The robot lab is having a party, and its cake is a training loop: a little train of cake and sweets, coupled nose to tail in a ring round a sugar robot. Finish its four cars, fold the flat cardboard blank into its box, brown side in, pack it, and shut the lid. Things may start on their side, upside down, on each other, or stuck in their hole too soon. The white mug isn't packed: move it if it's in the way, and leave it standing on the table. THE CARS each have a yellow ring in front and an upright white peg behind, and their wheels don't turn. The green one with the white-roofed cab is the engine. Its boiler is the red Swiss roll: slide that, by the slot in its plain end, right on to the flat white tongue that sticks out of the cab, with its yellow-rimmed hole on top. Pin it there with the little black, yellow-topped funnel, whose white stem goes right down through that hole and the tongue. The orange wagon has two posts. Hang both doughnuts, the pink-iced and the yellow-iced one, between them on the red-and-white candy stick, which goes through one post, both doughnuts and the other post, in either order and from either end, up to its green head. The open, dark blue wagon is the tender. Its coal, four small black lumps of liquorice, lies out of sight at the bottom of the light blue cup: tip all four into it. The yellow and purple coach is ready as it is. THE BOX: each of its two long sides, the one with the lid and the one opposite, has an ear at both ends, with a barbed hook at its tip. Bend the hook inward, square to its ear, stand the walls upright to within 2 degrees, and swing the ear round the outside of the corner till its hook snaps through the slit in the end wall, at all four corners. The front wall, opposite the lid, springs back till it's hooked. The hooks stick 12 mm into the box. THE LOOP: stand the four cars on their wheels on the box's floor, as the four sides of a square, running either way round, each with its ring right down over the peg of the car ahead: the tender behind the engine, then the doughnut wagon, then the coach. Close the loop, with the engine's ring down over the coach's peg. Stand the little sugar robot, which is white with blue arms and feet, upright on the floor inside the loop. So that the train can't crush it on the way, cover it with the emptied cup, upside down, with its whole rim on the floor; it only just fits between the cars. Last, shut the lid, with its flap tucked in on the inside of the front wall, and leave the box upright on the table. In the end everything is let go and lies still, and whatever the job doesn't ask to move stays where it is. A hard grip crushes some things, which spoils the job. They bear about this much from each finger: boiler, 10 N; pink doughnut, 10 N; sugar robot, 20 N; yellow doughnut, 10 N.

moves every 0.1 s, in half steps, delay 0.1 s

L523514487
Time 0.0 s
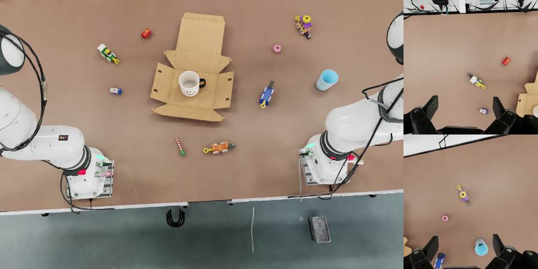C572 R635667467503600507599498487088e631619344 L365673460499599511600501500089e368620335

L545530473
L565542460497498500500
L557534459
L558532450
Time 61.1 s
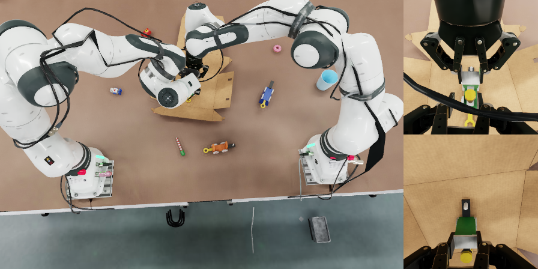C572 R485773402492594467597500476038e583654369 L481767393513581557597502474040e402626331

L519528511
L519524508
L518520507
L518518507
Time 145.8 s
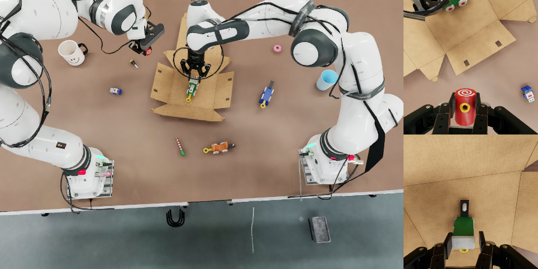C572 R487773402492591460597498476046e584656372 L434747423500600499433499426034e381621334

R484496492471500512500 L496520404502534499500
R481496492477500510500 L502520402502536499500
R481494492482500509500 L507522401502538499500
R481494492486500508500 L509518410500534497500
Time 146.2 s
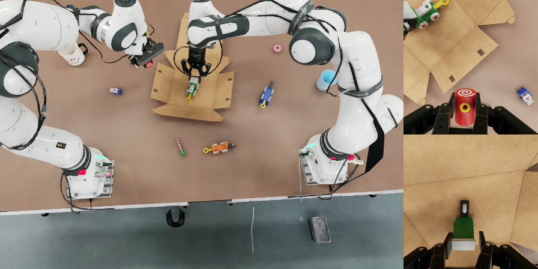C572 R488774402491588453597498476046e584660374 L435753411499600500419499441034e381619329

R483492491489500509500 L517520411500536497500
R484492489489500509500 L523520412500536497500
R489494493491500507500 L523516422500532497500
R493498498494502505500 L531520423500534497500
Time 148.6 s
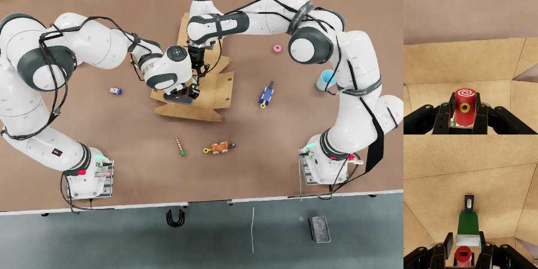C572 R485773401487584448597501476046e584662376 L477775379502600500403502523034e398629341

L513508507499504506500
L508506507499504506500
L503506508
L499504506
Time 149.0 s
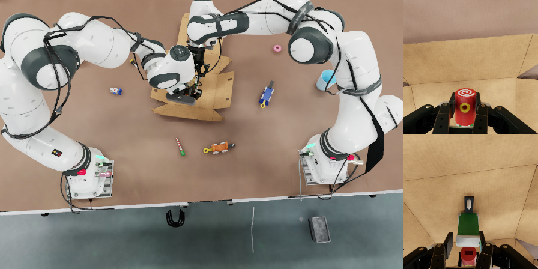C572 R485773401487585448597501476046e584662376 L480776379502600500403502525034e399631342

L496502505
L496502505
L496502505
L498502504
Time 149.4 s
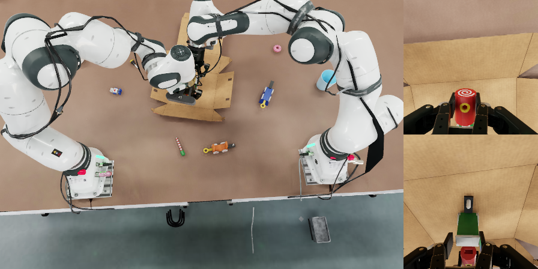C572 R485773401487585449597501476046e584662376 L480776380501600499403501525034e400631342

hold
hold
hold
R500500500500500500460
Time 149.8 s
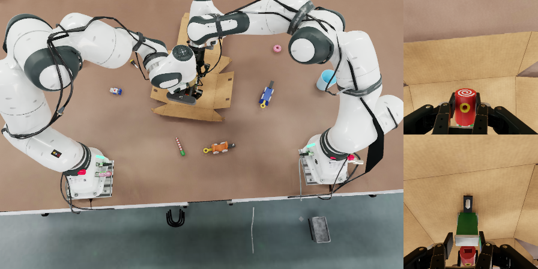C572 R485773401487585449597500476046e584662376 L480776380499600500403500526034e401631342

R498500501500500500460
R498500501500500500460
R500500500500500500462
R500500500500500500462
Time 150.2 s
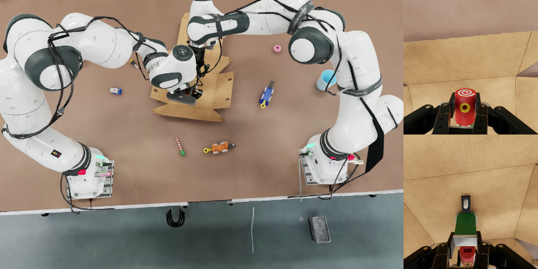C572 R485773401487585449597500476037e584662376 L480776380499600500403499525034e401631342

R500500500500500500462
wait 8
L500504503
L501510504
L501516507
L502520509
L502518509
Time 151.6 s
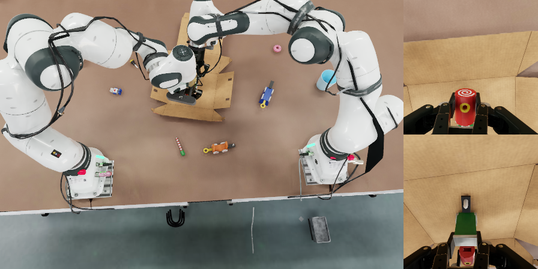C572 R485773401487585449597500476037e584662376 L480776380499600500403499526034e401631342

L506514508
L509510511
L509506515
L510506520
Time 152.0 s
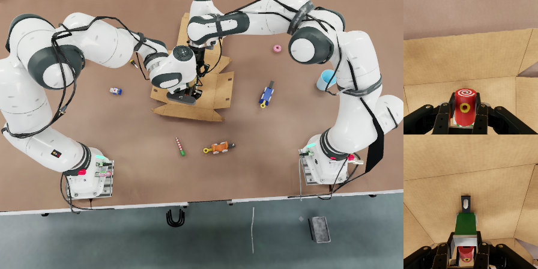C572 R485773401487585449597500476037e584662376 L479778381499600499403499525034e401633344

L510506523
L508506524
L508508524
L507506522
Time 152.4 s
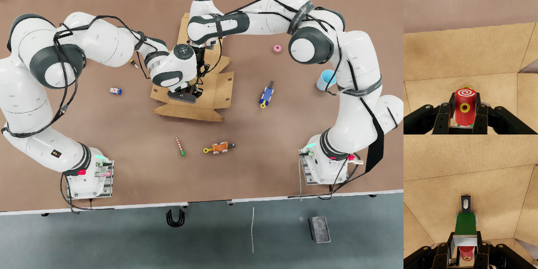C572 R485773401487585449597501476037e585662376 L480778383499600499403499525034e402633344

L506504521
L505502519
L505500516
L504498512
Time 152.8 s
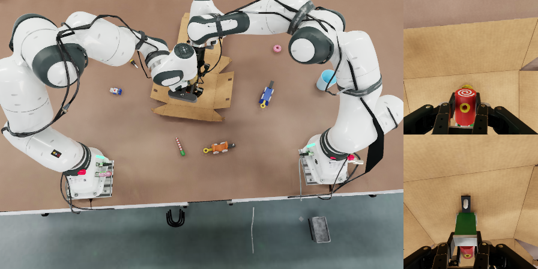C572 R486773402487585449597501476037e585661376 L481779384499600499403500525034e402634345

L502498506
hold
hold
hold
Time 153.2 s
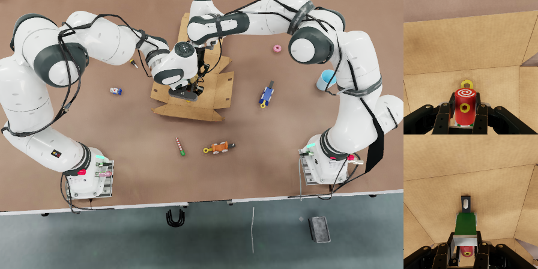C572 R485773401487585449597501476037e584661376 L481779386499600500403500525034e402635346

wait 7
L500500497500502500512
L500500497500502500512
L500500497500500500511
hold
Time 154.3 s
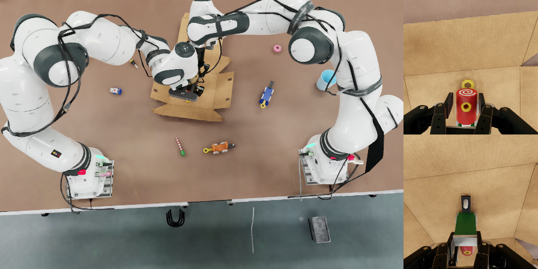C572 R485773401487585449597500476037e584661376 L482779385500600500403500526045e402635346

L493502501
L493502501
L494502499
L494502499
